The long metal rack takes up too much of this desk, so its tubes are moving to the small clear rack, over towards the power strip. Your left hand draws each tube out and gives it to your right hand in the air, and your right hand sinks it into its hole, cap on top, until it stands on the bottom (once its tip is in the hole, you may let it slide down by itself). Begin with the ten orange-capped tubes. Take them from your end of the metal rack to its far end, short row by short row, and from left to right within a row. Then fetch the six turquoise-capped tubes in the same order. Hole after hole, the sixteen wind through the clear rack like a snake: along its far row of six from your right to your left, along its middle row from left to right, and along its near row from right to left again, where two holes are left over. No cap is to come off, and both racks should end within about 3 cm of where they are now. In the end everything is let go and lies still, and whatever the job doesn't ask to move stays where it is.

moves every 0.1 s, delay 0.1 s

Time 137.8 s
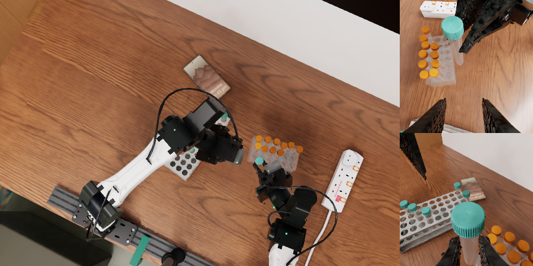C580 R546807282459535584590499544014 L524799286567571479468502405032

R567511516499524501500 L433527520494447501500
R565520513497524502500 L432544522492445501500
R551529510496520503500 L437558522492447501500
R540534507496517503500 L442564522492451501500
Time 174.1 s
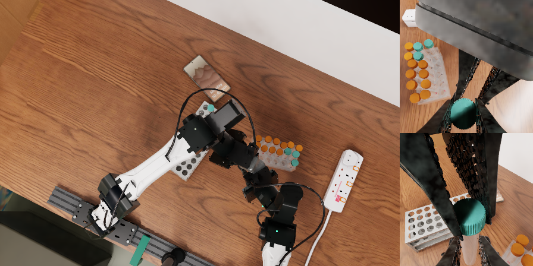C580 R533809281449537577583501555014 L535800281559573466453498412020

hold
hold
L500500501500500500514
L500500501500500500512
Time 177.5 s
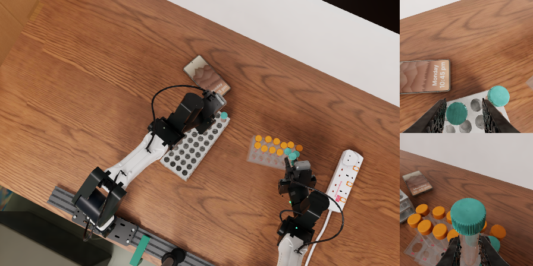C580 R570825287490535593599497512014 L513829327558568545562499422032

L500498500
L500497500
L500498500
L500498500
L500498499
L501498499
L501498499
L501497500
L501498500
R500502501 L500497500
R500504501499500500500 L500497501499500499500
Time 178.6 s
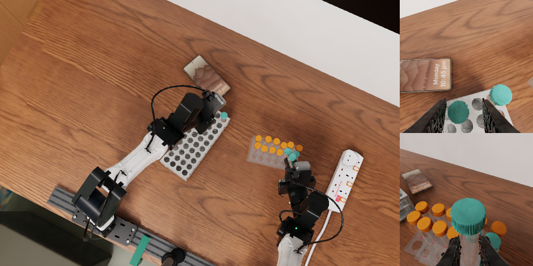C580 R570826286490535593599498512014 L513830327558568546563499422032

R500510501498499501500 L499501502497500498500
R500514501497499501500 L499504503496500497500
R500516502497498501500 L500511501494501498500
R499515502497498500500 L502518499493501499500
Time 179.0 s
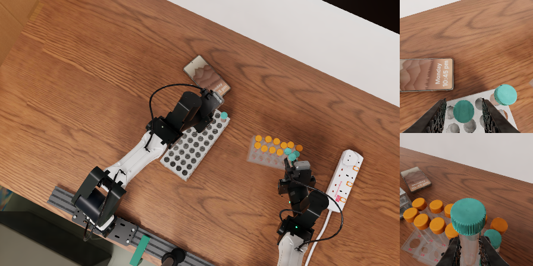C580 R570829287490537592599499511014 L512829329558567546564498423032

R499512501498498500500 L504522498493502500500
R499508501 L503524498494502501500
R498504501 L502518498495501501500
R498503500 L502514498496501500500
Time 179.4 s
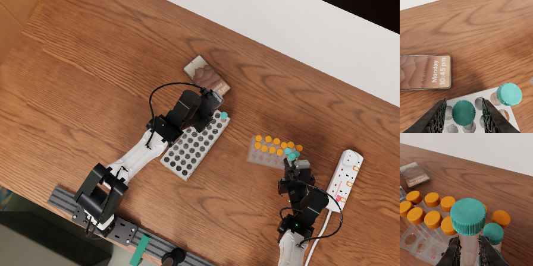C580 R571832287489539592599501511014 L512833329559569543563495423032

R497502500 L501512498496501500500
R497501501500497499500 L501513498496501501500
R498501501 L501513498496501501500
R498501501 L501513498496501501500
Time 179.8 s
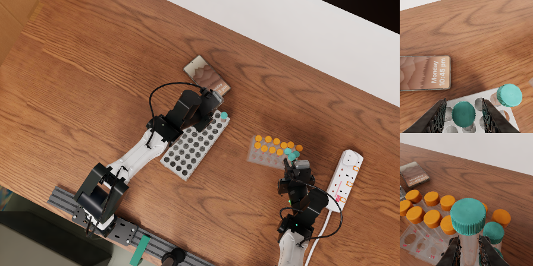C580 R571833287489539591599501511014 L513833329559568543563494422032

R498501501 L501510498497501501500
L500505498
hold
hold
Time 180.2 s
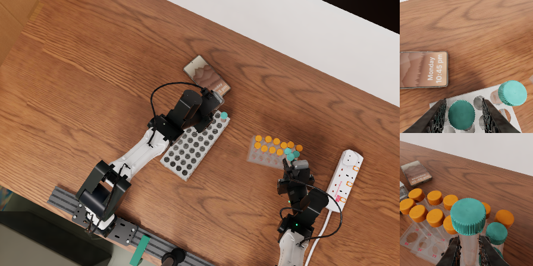C580 R570833287487539591599500514014 L513835328559570541562493422032

hold
hold
hold
hold
R501500500500501500525 L500500500500499500495
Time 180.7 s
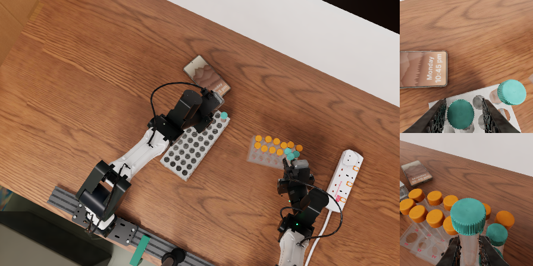C580 R570833287487539591599500514014 L513836328559570540562493422032

R500500500500501500525 L500500500500499500495
R501500499499501500513 L500501500500500500492
R500501499 L500500501500500500492
L500500500500500500492
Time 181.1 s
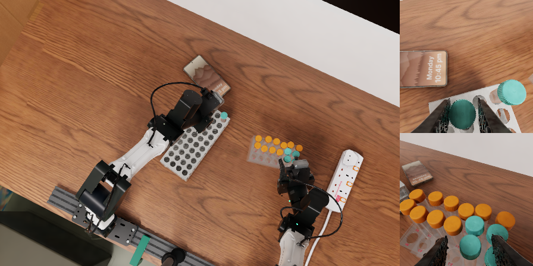C580 R570833287487539591599500515038 L513836328559570540562492422024

L500500500500500500492
L500501500500500500492
L500500500500500500495
L500500500500500500506
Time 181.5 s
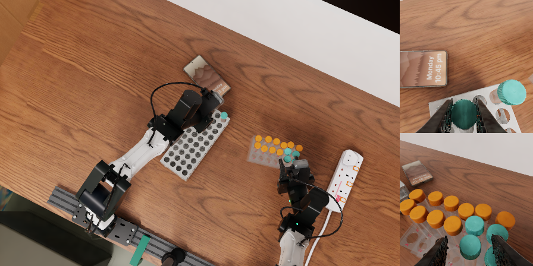C580 R570833287487539591599500515038 L513836328559570540562492422021

R502491501501501499500 L502489503501500499500
R503482504502501499500 L505479506503500498500
R502471503 L505465507503500497500
R500461502503499498500 L505452508504500497500
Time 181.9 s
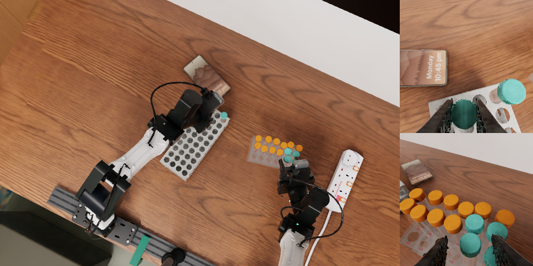C580 R570833287487541590599501514038 L512835328558571539563492422021

R495449500505496498500 L506434509506500495500
R490438501508494497500 L506421509508500494500
R483437499509491497500 L504414507509500493500
R477439497509488497500 L502413506509501493500
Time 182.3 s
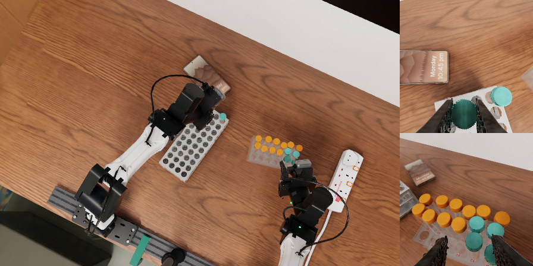C580 R569825284487545588599504512038 L512826328556574537563491423021

R469448495509484497500 L501419504508501494500
R463455495510482497500 L501425503507501494500
R460464493510480497500 L504435495507505495500
R458471491510480498500 L507443489507510495500
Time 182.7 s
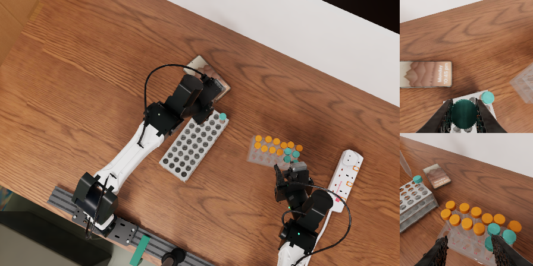C580 R562816281478545587597505522038 L512810329556574538564491424021

R458475490510479498500 L514454473508520496500
R456480487509479499500 L522460461509530495500
R457486486507480500500 L531463444510541495500
R459489485506481500500 L538461432512549494500
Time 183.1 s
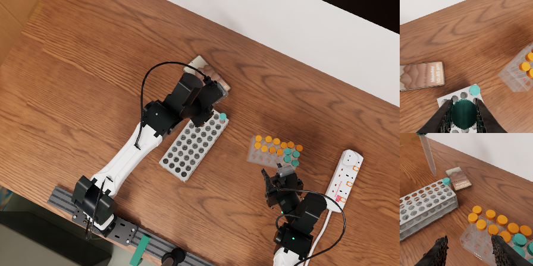C580 R551811278466542584593503537038 L513805323560575527551490415021

R463490488506483500500 L543461424513555493500
R466490490506485500500 L543465423512558493500
R469491497505487500500 L541476429511556493500
R471491503505489501500 L539488435509553493500
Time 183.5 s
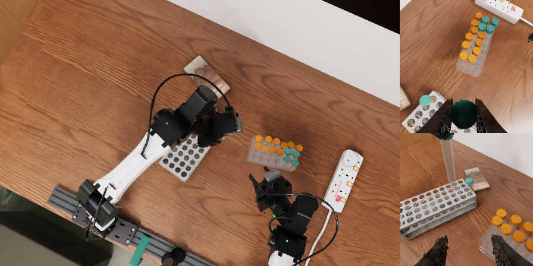C580 R542811275456541580588502548038 L524799300566575496503492400021

R475491509505492501500 L530494447508543493500
R479492515504494501500 L525493457507536492500
R484495515502497502500 L515492472505524493500
R487493516 L510493483504515493500
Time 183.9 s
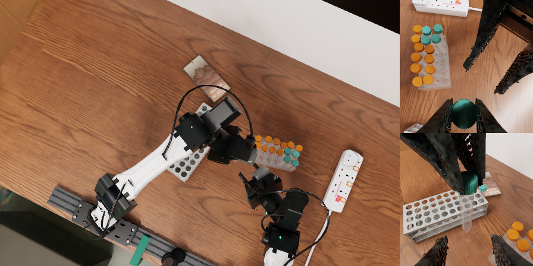C580 R535811277450540577584501554038 L533802284559576471463493407021

R492488512503499501500 L506491490503509494500
R494487509503499501500 L505490492502507495500
R496485507504499501500 L505490493501505495500
R496485506504498501500 L505490493501505496500
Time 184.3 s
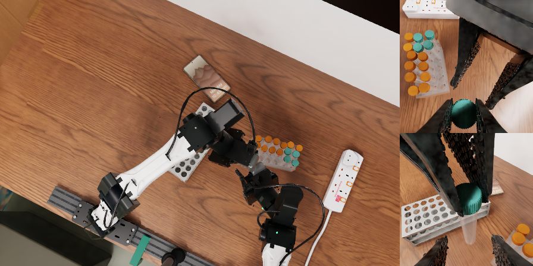C580 R534812279451541577585502553038 L534803282558575468456495410021

R496485506504498501500 L505490494501504496500
R495485506505497501500 L505489494501504495500
R495488504504497501500 L505490495501503496500
R496493501502498501500 L504492496501502497500
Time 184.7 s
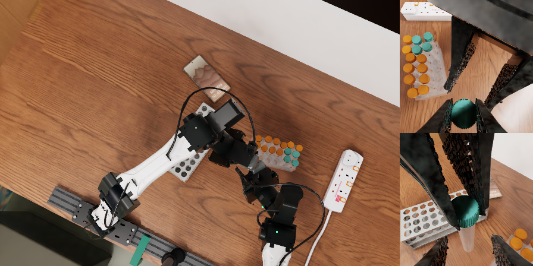C580 R534810281451539578585501553038 L534802282558574467454496411021

R497496500 L503494498
R497497500 L501498499
R498498500
hold
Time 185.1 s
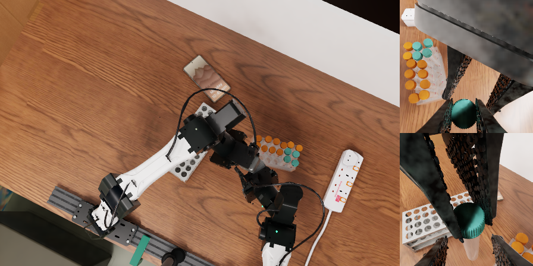C580 R533809281449538577584501555038 L535801281559573466453497412021

hold
hold
R501500500500500500495
R501500500500500500495
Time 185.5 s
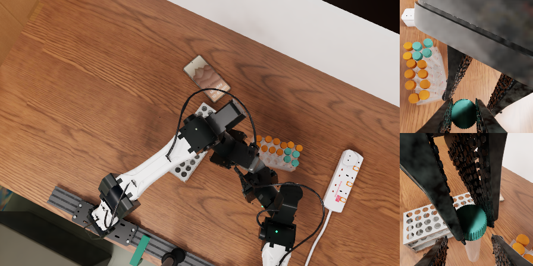C580 R533809281449538577584501555037 L535801281559573466453497412021

R501500500500500500492
R501500500500500500492
R501500500500500500492
R501500500500500500492
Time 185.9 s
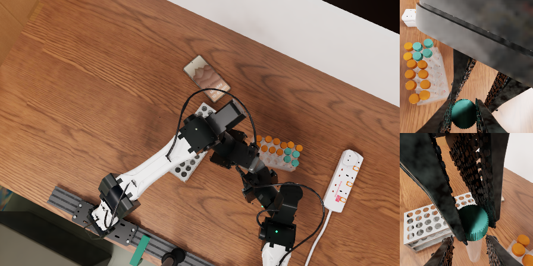C580 R532809281449538577583501555026 L535801281559573466453497412021

R501500500500500500492
R501500500500500500492
R499500499500500500492
R498500499500499500493
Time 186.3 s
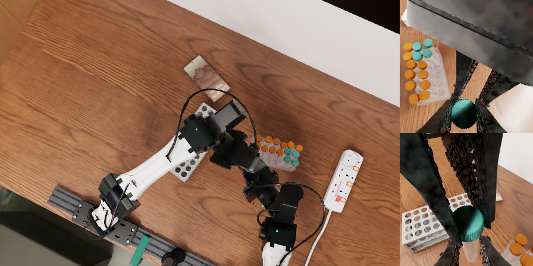C580 R533809281449538578584501554016 L535801281559573466453497412021

R498500499500499500494
R498500499500499500495
R498500499500499500495
R498500499500499500506
hold
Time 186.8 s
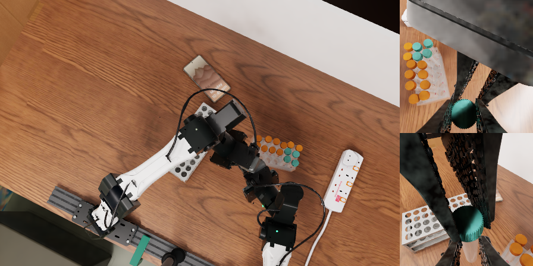C580 R533809281449538578584501554015 L535801281559573466453497412021

hold
hold
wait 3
L499499500500500500514
L499499500500500500512
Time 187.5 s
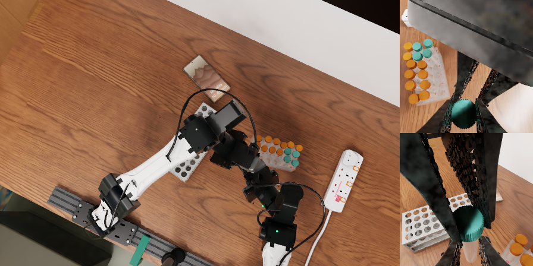C580 R533809281449538577584501555015 L535801281559573466453497412023

L500499500500500500506
R504500501
R505501502
R505501502
R507500501 L496497502
R509499500 L492495504
R518499500500505499500 L487492511500497499500
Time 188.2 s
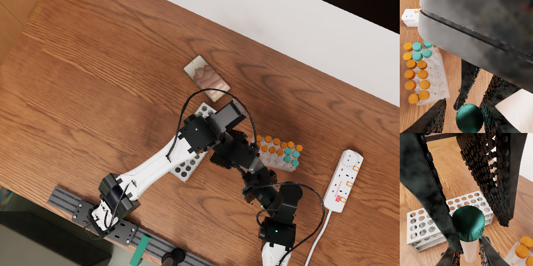C580 R532809281447538576582502557015 L535801281559573466453497412033

R528497500501508499500 L483489520501493498500
R542501504500515499500 L482489531500482498500
R550506506498520500500 L484492536498474498500
R557515510497524500500 L485506542494462500500
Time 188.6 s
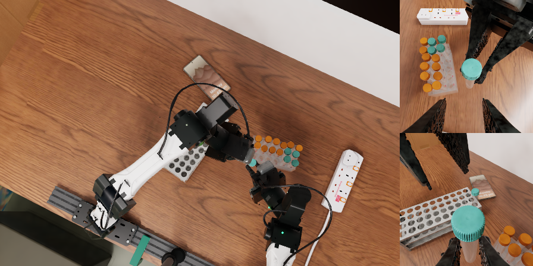C580 R540809281454538581587501549015 L532796288565571474462502408033

R560526511494527501500 L484519549490454502500
R553540509492525503500 L482538554487448504500
R546548506491522504500 L480551557486444504500
R531549502492516504500 L479563555486445504500
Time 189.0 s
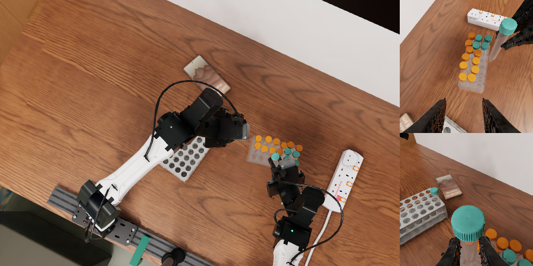C580 R557812286474538589596498529014 L530799303575566503502502400033

R520546500493511504500 L477569553486447504500
R513534500495507503500 L477567544488455503500
R511524501497505503500 L479565537490462503500
R509517499498505502500 L482560525491474504500
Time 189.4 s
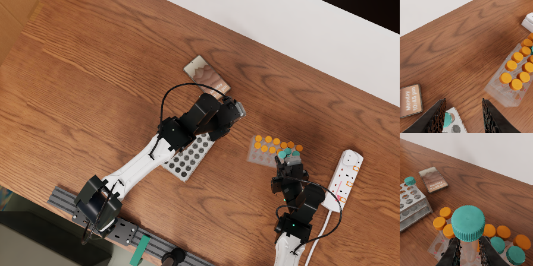C580 R562822288481540590598499521014 L527814317569566532546495411033

R507515497497504503500 L484556515492483506500
R506515495496504503500 L486542508494490506500
R505515495496504503500 L489531505495493505500
R505514495496504503500 L491525504496495504500
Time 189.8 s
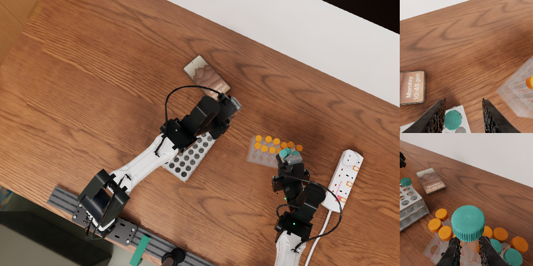C580 R563822289482539590598498520014 L525823321563568538559491419033

R505514495496504503500 L491524504497496504500
R505512495497503503500 L491525503497497504500
R503508497498502502500 L491526502496497505500
R501504499 L492522502497497504500
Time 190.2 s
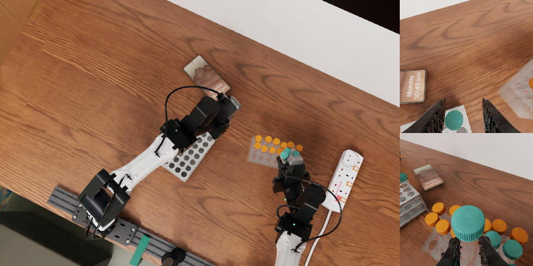C580 R564825288483541590598501518014 L524825321562568539560491420033

L495513502498498503500
L497504501
hold
hold
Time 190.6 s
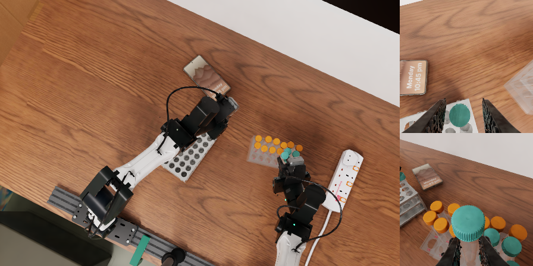C580 R565826287484542590599502517014 L523829322559571539562491422033

hold
hold
R499501500 L500502500
R499503500499499500500 L499505499499500501500
R500508500 L498512499498500503500
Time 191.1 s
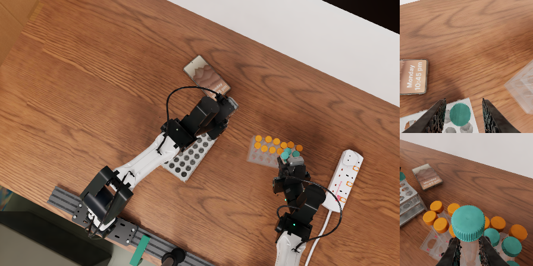C580 R565826287484541590599502517014 L522829322558571539562491422033

R500511501498499500500 L497519498496500504500
R499512501497498500500 L498519498497501504500
R499512501497498500500 L499515499498501503500
R499509501 L499508499
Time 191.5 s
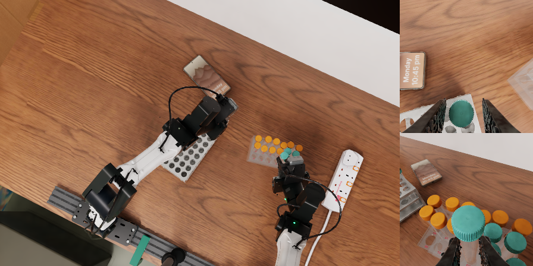C580 R565830288483544588599504517014 L522834321556575536562491422033

R499506501 L500505499
R499502501 L500503499
L500503499
L500503499
